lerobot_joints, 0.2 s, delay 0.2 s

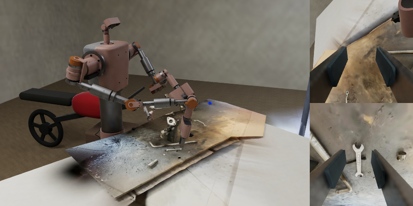R joints 161 -98 -112 -24 17 104 -4, 576 -192 46, -16 -6 -99, 34 -94 1, 38. L joints -125 -103 153 -91 7 84 -7, 592 -22 216, 68 -27 -68, -68 -57 -45, 42. Camera 941 -1679 865, -32 88 -34, 94 34 0
{"right_j1.pos": 161.4, "right_j2.pos": -97.6, "right_j3.pos": -112.0, "right_j4.pos": -24.1, "right_j5.pos": 17.4, "right_j6.pos": 104.4, "right_j7.pos": -4.1, "right_grip.pos": 49, "left_j1.pos": -125.4, "left_j2.pos": -103.0, "left_j3.pos": 152.7, "left_j4.pos": -91.1, "left_j5.pos": 6.6, "left_j6.pos": 84.5, "left_j7.pos": -7.1, "left_grip.pos": 53}

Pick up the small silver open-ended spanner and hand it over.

{"right_j1.pos": 160.9, "right_j2.pos": -97.7, "right_j3.pos": -112.1, "right_j4.pos": -23.1, "right_j5.pos": 17.5, "right_j6.pos": 102.9, "right_j7.pos": -4.3, "right_grip.pos": 48, "left_j1.pos": -125.6, "left_j2.pos": -103.1, "left_j3.pos": 152.6, "left_j4.pos": -91.0, "left_j5.pos": 6.4, "left_j6.pos": 84.4, "left_j7.pos": -7.0, "left_grip.pos": 54}
